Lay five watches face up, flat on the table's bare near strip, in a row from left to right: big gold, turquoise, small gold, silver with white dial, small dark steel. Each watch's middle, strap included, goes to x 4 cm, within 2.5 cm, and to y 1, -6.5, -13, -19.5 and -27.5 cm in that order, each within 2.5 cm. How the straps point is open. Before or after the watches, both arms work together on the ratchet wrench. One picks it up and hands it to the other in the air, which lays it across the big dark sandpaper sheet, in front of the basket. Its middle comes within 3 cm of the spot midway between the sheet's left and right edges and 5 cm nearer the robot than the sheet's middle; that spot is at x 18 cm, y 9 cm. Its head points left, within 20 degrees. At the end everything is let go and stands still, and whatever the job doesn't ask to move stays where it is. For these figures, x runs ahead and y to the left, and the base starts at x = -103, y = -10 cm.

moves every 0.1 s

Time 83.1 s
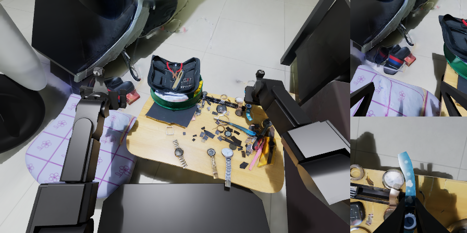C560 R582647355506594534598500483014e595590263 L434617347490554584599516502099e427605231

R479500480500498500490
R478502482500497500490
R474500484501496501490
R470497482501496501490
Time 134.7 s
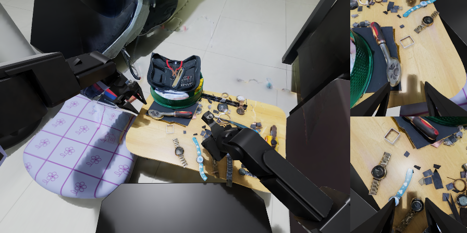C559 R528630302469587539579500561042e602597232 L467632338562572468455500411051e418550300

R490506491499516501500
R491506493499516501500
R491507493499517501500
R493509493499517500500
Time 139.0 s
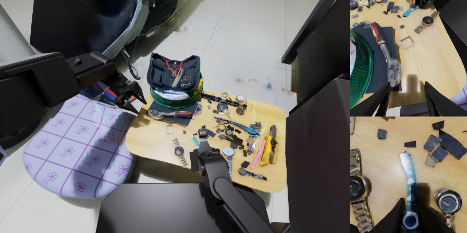C559 R524652297494588548599500513017e576607215 L468632338562572468455500411051e418550300

R500495502500499499481
R500492501500499499487
R500488502500499499487
R501485504501499499487
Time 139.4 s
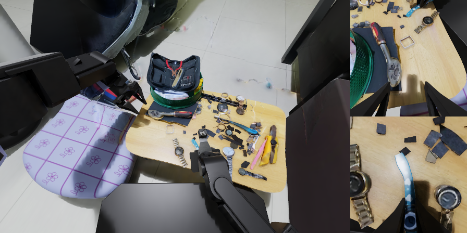C559 R525651296494589545599500513014e576607215 L468632338562572468455500411051e418550300

R501487507
R500489507503500500490
R500492506
R501492506
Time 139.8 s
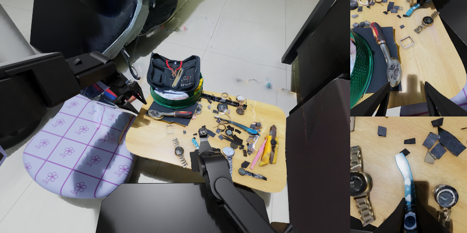C559 R525650296494589545599500513014e576607215 L468632338562572468455500411051e418550300

R500492506
R500492506
R500494505
R500495505
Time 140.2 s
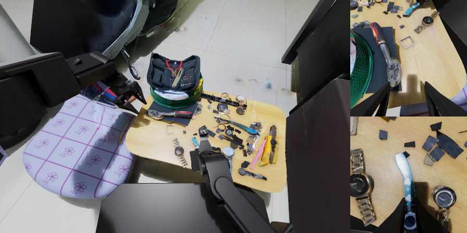C559 R525649296494589546599500513014e576607215 L468632338562572468455500411051e418550300

R500496504
R499498502
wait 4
R497502500
R494503499
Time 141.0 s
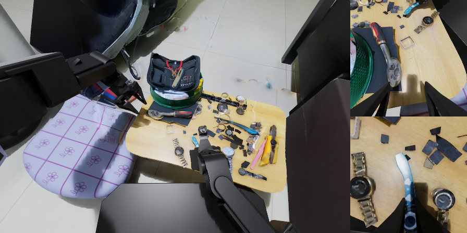C559 R524648297494588547599499513014e576607216 L468632338562572468455500411051e418550300

R493505499
R493505499
R495507499
R497508499
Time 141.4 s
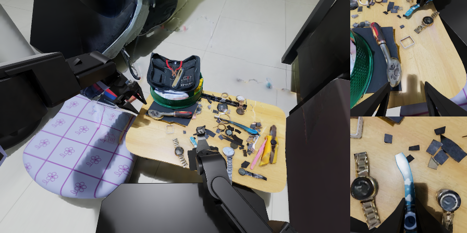C559 R523649298494588547599499513014e575607216 L468632338562572468455500411051e418550300

R497510499
R497508498
R498506498
R498503499
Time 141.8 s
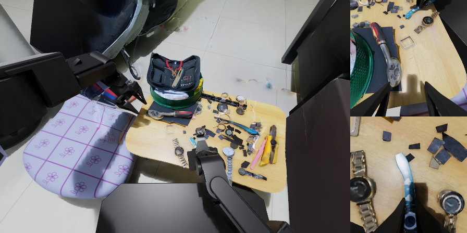C559 R523651298495588548599498513014e574607216 L468632338562572468455500411051e418550300

R498503499499500500525
R498503499499500501525
R497503499499500501521
R499502499
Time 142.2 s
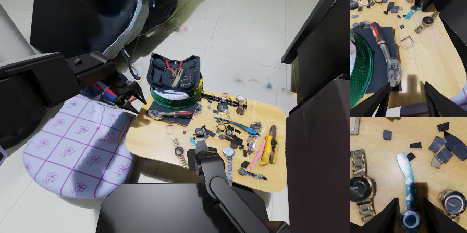C559 R522651297495588547599499513037e574608216 L468632338562572468455500411051e418550300

hold
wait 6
R500491500
R500482499
R500468501
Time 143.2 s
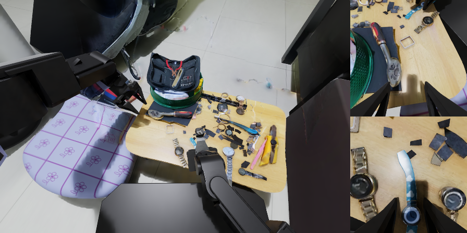C559 R522649296495589544599499513038e574608216 L468632338562572468455500411051e418550300

R501457502504499501500
R505454502507499502500
R509454501508500502500
R514461498507500500500
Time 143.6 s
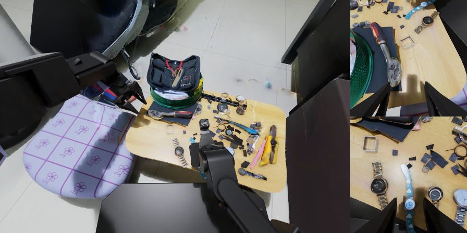C559 R523633298493586551599500513038e575607216 L468632338562572468455500411051e418550300

R513466495507499501500
R508481493504499500500
R505493492e503498490
R502499494
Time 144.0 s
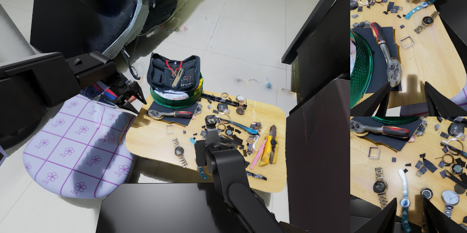C559 R525626298493583555599500514038e578607215 L468632338562572468455500411051e418550300

R503500494
R502500494
R502500495
R501499496
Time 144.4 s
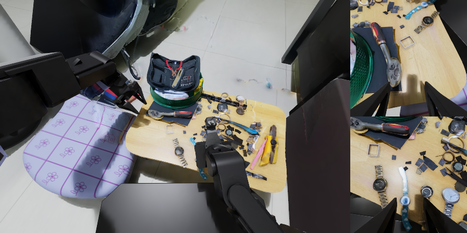C559 R526627296493584554599500514038e578606214 L468632338562572468455500411051e418550300

R501499498
hold
hold
hold
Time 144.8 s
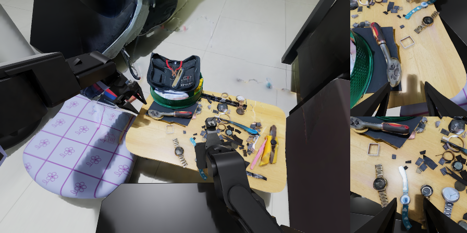C559 R526627296493584554599500514038e578606214 L468632338562572468455500411051e418550300

hold
hold
hold
hold
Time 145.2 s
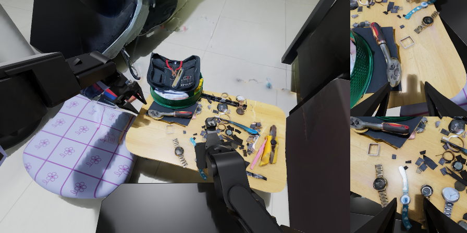C559 R526627296493584554599500514038e578606214 L468632338562572468455500411051e418550300

hold
hold
hold
hold
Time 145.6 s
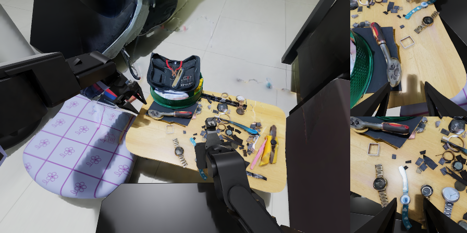C559 R526627296493584554599500514038e578606214 L468632338562572468455500411051e418550300

hold
hold
hold
hold
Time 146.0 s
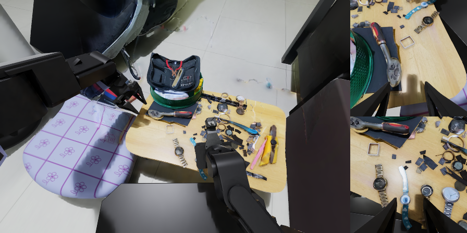C559 R526627296493584554599500514038e578606214 L468632338562572468455500411051e418550300

done
